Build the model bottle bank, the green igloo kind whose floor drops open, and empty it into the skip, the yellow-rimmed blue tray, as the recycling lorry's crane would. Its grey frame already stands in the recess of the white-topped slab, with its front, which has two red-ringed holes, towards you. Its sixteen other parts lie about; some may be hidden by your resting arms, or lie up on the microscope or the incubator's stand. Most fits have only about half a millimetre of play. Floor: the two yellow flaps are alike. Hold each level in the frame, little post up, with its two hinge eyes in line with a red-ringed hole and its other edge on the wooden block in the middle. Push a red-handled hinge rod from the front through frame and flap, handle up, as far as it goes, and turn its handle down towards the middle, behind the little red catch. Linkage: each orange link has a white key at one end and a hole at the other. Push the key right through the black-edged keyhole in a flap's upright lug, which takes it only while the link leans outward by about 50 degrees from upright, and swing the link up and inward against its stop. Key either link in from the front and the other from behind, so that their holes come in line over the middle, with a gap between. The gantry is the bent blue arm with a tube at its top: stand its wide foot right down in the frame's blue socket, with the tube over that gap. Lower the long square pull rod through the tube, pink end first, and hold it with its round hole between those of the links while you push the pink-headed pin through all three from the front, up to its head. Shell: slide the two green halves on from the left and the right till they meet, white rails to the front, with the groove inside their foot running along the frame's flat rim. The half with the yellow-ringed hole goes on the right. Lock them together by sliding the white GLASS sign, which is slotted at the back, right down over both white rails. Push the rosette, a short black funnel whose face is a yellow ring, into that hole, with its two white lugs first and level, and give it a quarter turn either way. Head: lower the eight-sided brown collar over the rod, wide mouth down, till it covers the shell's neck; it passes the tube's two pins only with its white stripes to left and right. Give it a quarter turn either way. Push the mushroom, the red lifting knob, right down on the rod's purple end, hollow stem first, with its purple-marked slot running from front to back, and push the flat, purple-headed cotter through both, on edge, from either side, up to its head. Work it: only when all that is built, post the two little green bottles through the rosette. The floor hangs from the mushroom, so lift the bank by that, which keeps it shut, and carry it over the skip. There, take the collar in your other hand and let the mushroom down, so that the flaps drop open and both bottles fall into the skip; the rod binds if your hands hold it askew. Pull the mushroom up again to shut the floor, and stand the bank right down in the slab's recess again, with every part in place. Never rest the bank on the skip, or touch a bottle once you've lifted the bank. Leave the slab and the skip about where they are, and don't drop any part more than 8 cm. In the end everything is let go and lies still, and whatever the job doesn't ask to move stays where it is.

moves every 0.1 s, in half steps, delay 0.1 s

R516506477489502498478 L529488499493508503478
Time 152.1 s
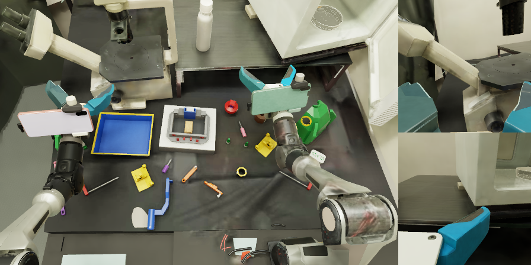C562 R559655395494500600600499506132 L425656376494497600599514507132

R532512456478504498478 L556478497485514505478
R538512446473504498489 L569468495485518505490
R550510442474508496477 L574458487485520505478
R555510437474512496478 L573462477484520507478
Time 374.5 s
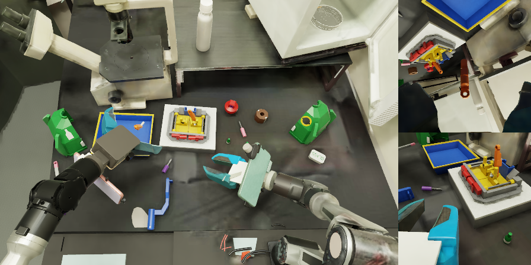C562 R517692328421540546549496587028 L469665345534556576420474554010

R490488494498498511500 L578502527439478423491
R488488493498498511500 L577508531438480425491
R488488493498498511500 L574524536436480428491
R488490493496498510500 L570534538435480430491
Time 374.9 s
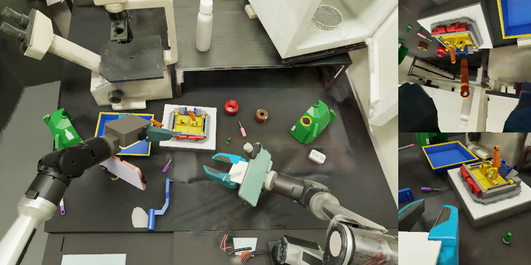C562 R517692329420539546549496587028 L481666349549561562414526543010

R488490493496498510500 L559546541438480436491
R490490494498498508500 L548552541443480444491
R490490494498498508500 L534546533456484457491
R490490494496498510500 L524538526466488467491
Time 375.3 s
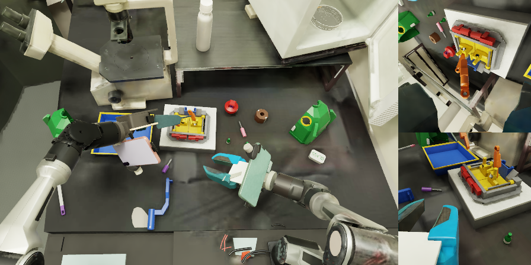C562 R517692328420539546549497587028 L489676356563562548425564516010

R490490494498498508500 L516532517482494480491
R488490493498498508500 L511532509493500489491
R488490493498498508500 L508520502
R488490493498498508500 L504514500
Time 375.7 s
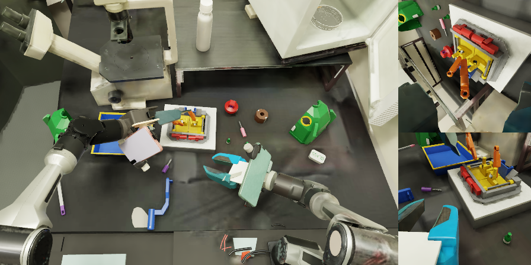C562 R517692329420539546549497587028 L491681359567560545432573504010

R488490493498498508500 L503508499
R488490493498498508500 L502504501
R488490493498498508500 L502504501
R488490493498498508500 L502504501
R490490494498498508500 L502506501
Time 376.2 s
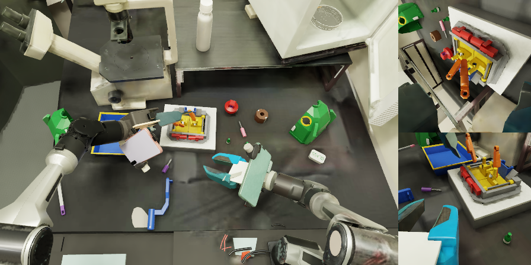C562 R517692329420539546549497587028 L491682358567559544432573505010

R491492495499498506500 L502506501
R495496497 L502506501
R497500498 L502506501
L500506500
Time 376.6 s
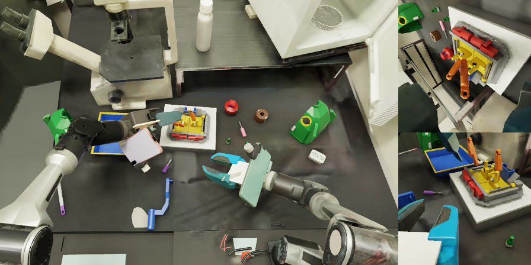C562 R516690328419537546548498587028 L491682358567559544432573505010

L500504500
R497500498
R497500498
hold
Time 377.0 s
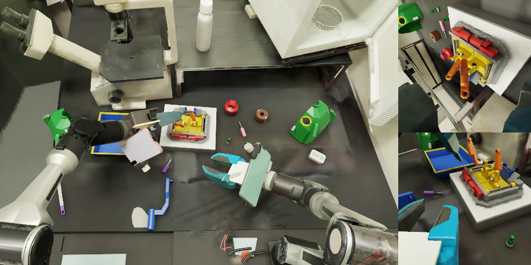C562 R516691328419537546549499587028 L491682359567559544432573505010

hold
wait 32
L500508500
L500516500
L498524499501502498491
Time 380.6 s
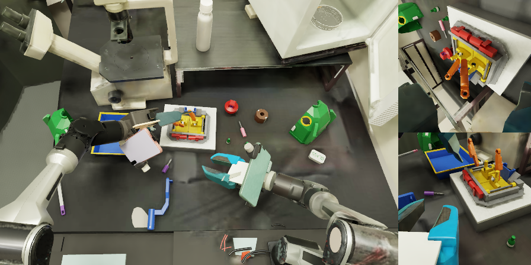C562 R516691328419536545549499587028 L491683359568559544432573505010

L497526501
L496518502
L495514504
L494514506503500502491
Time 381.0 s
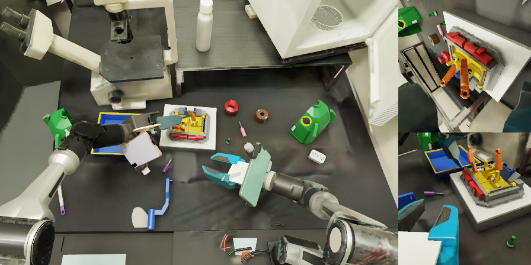C562 R516691328419536545549499587028 L491686358569558543433574506010

L497514505
L496512507
L498508508
L496504510
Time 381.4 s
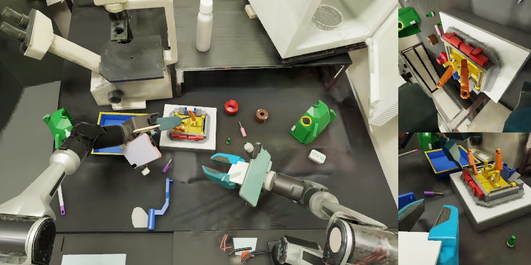C562 R516691328419536545549499587028 L491688358569558543433574508010

L495502511
L497500512
L496496514
L496492514
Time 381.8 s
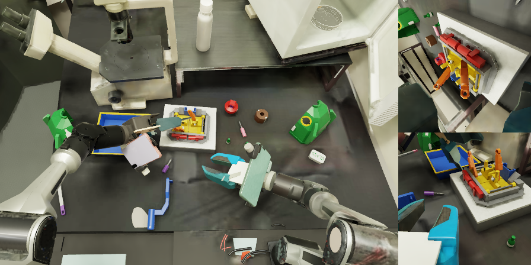C562 R516691328419536545549499587028 L491690358569559542433574507010

L497490512
L497490512
L497492512
L497490512
L497490512
L495490511
L496492510
L496492510
L496492510
L496492510
L496492510
L496492510
L496492510
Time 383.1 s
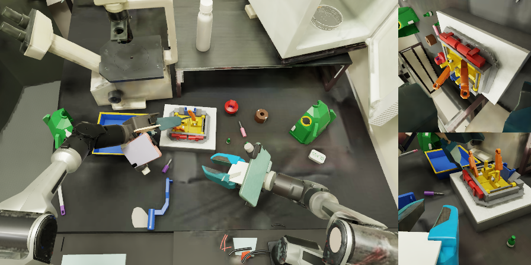C562 R516691328419536545549499587028 L491690359569559543433574507010

L498494508
L498498503
hold
hold
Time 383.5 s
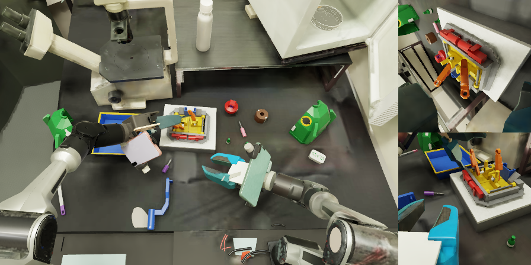C562 R516691328419536545549499587028 L491689360569558544433574507010

hold
L499500502503500499491
hold
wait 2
L499504497
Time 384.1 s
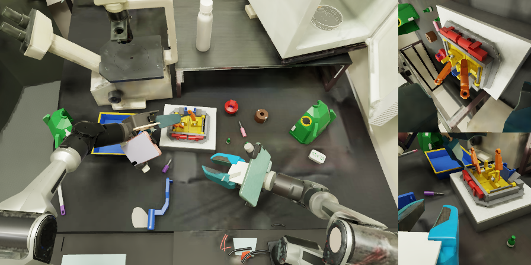C562 R516691328419536545549499587028 L491688361569557545433574508010

L500504496
L500504496
L500504496
L502504497
L502504497
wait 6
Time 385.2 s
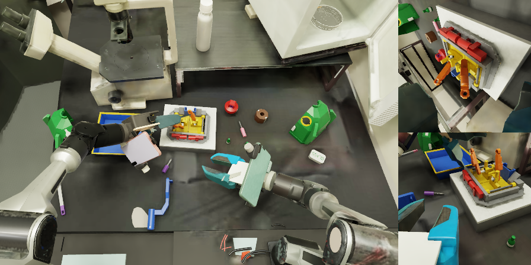C562 R516691328419536545549499587028 L491689360569558545433574508010

hold
L500500500
L502500501
L501500506
L502500508
L503498511
L501494514
L502490513
L501490510
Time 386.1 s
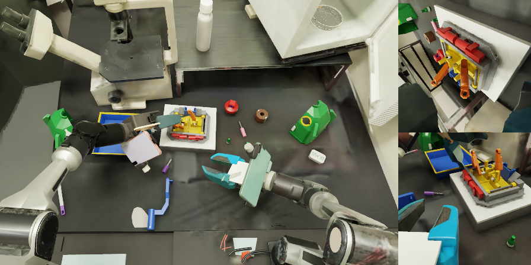C562 R516691328419536545549499587028 L491690361569558544433574507010

L501490510
L499490509
L500492507
L500490507
L499490509
L500492507
L500490507
L500490507
L499490509
L499492509
L500492507
L501490503
L499492497
L500492493
L500492493
L500490496
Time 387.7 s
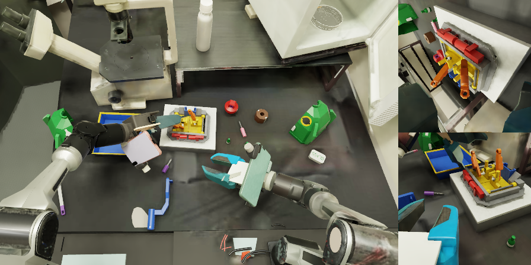C562 R516691328419536545549499587028 L491690361569558544433574507010

L500488500
L500488500
L500490500
L500488500
L500490500
L500490500
L500490500
L500490500
L500488500
L500490500
L500494500
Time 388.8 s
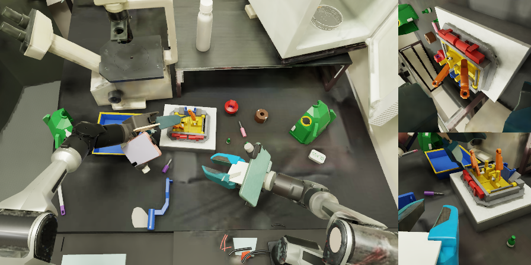C562 R516691328419536545549499587028 L491689360569558544433574508010

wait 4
L502496501501502498491
hold
hold
hold
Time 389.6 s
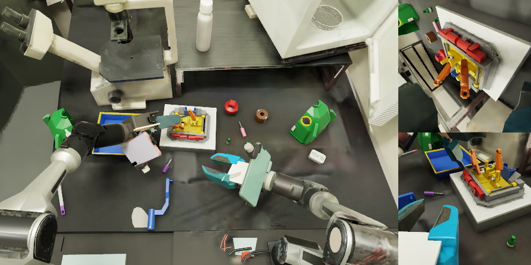C562 R516691328419536545549499587028 L491689360569557545433574508010

hold
hold
hold
hold
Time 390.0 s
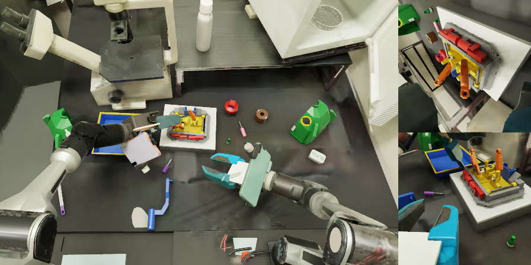C562 R516691328419536545549499587028 L491689360569557544433574509010

hold
L500500504
L500500507
L501500510
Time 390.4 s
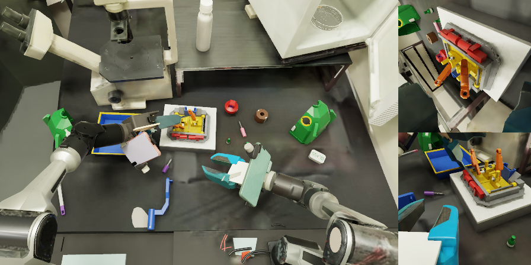C562 R516691328419536545549499587028 L491689360569557544434574509010

L500500512
L500500512
L500500507
hold
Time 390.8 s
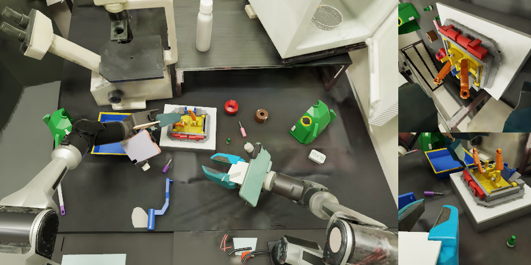C562 R516691328419536545549499587028 L491689362570557544434574509010

hold
hold
L500500504
L500500507
L501500510
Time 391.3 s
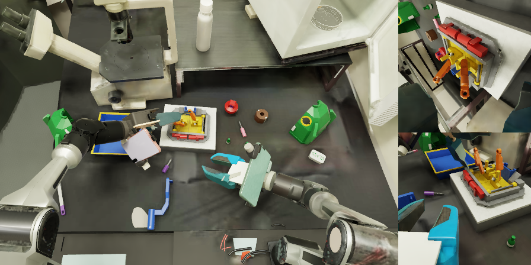C562 R516691328419536545549499587028 L491689363569557544434574509010

L503500511
L502500508
L501500503
hold
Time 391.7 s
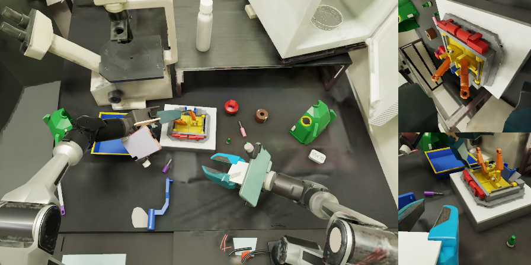C562 R516691328419536545549499587028 L491689364570557544434575508010

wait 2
L502498501501500510491
L504496500502500520491
L504496500504498528491
L504494500504498531491
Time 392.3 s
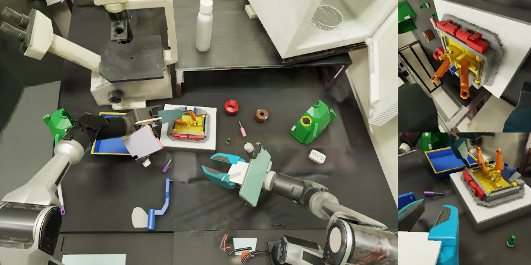C562 R516690328419536545549499587028 L492688364567561543430571509010

L506494501503498533491
L506494501503498533491
L507496500503498533491
L507496500504498531491
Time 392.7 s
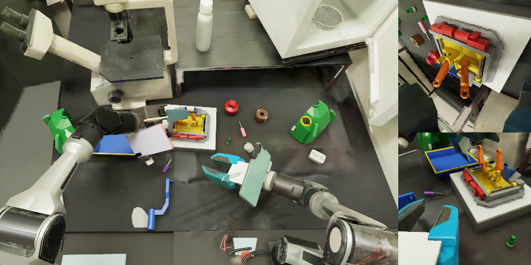C562 R516690328419536545549499587028 L493687364555571544419557510010

L504498500504498521516
L500500500503498511516
L500500500502498504512
hold
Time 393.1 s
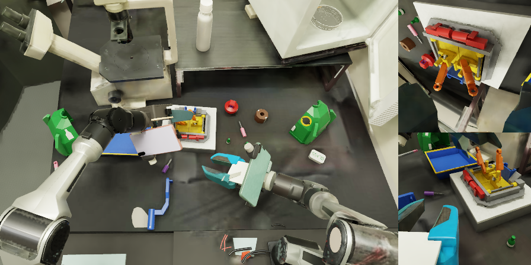C562 R516690328419536545549499587028 L493687364547576545413548509024

L504496500
L504496500
L509494501503500507500
L512492500504500512500
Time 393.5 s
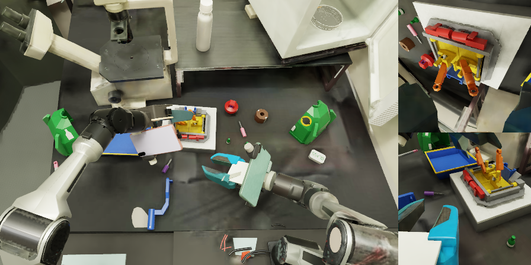C562 R516690328419536545549499587028 L493687364546577545412547509025

L516488501504500517500
L518492502504500517500
L518496502503500518500
L516498501503500518500
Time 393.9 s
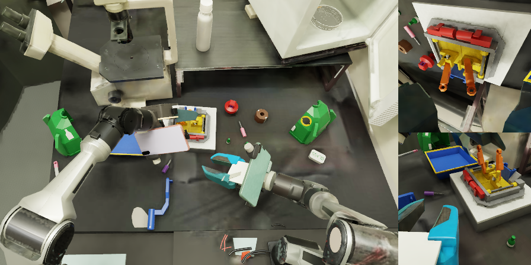C562 R516690328419536545549499587028 L495686364540580546409540510025

L517498499503500518500
L517498499504500517500
L519500500502500515500
L518500502502500515500
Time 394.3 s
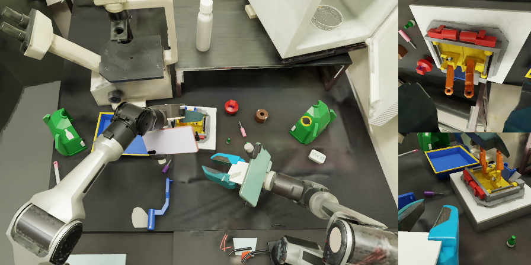C562 R516690328419536545549499587028 L498686364532583546405531510025

L518502502503500518500
L518502502503500518500
L516504501503500518500
L516504501504500517500
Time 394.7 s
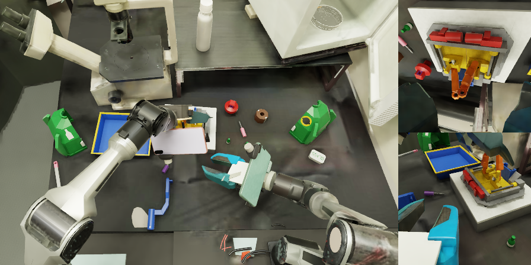C562 R516690328419536545549499587028 L500686364524585546403522510025

L511502502504502512500
L508500502503502507500
L504488500
L504478498
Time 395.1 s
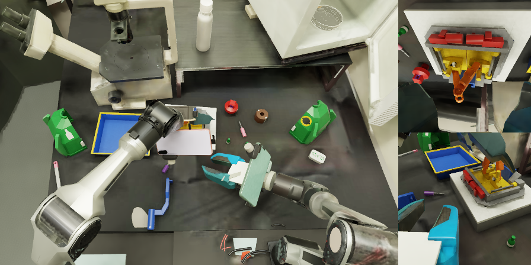C562 R516690328419536545549499587028 L501687363518587546402516510025

L504464493
L504456490
L502450489
L502446489
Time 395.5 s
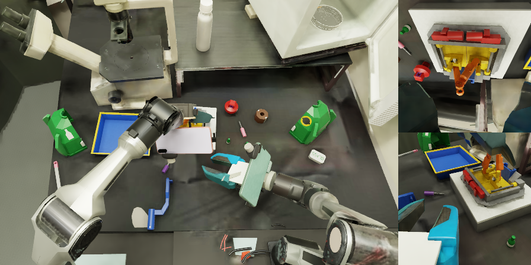C562 R516690328419536545549499587028 L501683363518587546402515509025

L502456492
L506470494
L507482497
L508486498
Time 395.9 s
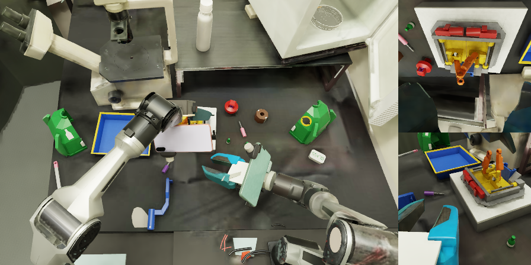C562 R516690328419536545549499587028 L500679362517587546401515509025

L507486500
L508486498
L508486498
L507486500
L507486500
L507486500
L507486500
L507486500
L507486500
L504490500
L503494502
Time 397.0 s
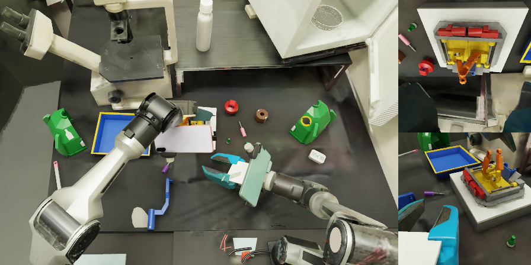C562 R516690328419536545549499587028 L501678361518587546402515510025

L502496504
L501498503
L503496502
L503496502
L501498503
L501498503
L501498503
L502498504
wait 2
R498498499507492493500 L486482489503514507500
R497496498517482484500 L468468476506528513500
R496500500531468472496 L446464469506538520500
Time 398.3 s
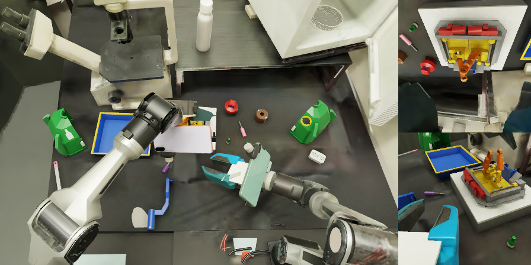C562 R516690328418537544547498588028 L501675361519586547402513515025

R496504500544460463500 L429472463506540525500
R496506502556450455500 L413486465504538528500
R498508503561446451500 L408494467504538531500
R498506508567442452500 L401500470504538531500
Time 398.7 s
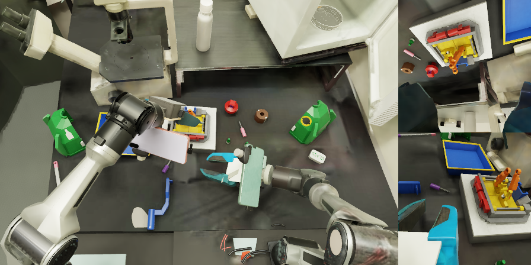C562 R514691327416543533523472593025 L490668356520585548407500537025

R498504511569440453500 L396504471506536532500
R497500512570438454500 L388508471508536533500
R498500515569438456500 L384512471508534533500
R497496517570438459500 L383514473508534533500
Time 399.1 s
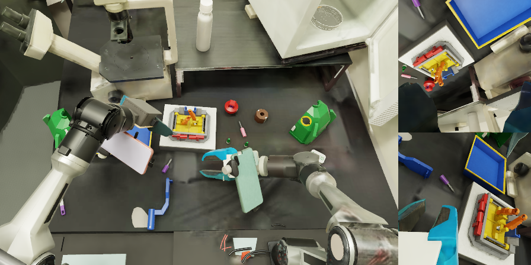C562 R512691327417553521481440577025 L473666352515586549419482556025

R493494519571436461500 L384514475511532532500
R490490520571434464500 L389516474512532533500
R489488521573434465500 L391516471511532535500
R487488520572434467500 L399516469511530535500
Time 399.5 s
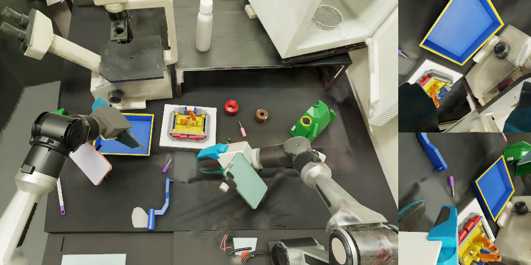C562 R510690327422562511446425537025 L453667347508585552436465568025

R486488522571432469500 L405516467511530535500
R483484520570432470500 L413514465511530535500
R480482521572430471500 L420512465510528537500
R479480520571430473500 L451510477506518525500
